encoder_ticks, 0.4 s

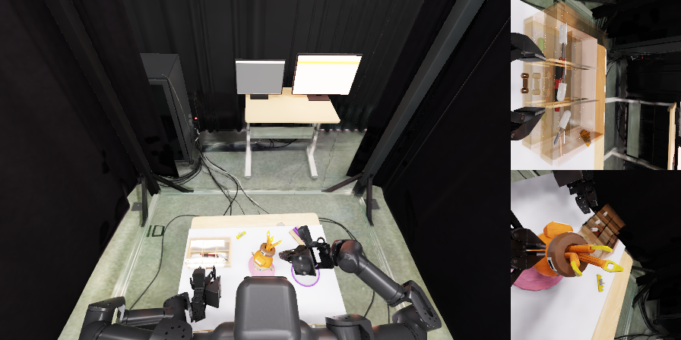R joints -17 -70 23 -130 -101 51 -2, 358 -119 206, 27 75 -61, 68 -59 -43, 0. L joints -59 77 -125 -137 61 -24 67, 347 240 91, 88 2 -47, 2 -100 0, 57. Camera -42 38 1211, 68 -4 -73, -3 -100 2
1854,1254,2305,568,899,2632,2027,0,1380,2924,627,489,2743,1776,2815,57

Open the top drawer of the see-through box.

1854,1254,2305,568,899,2632,2027,0,1374,2919,632,497,2754,1779,2808,55
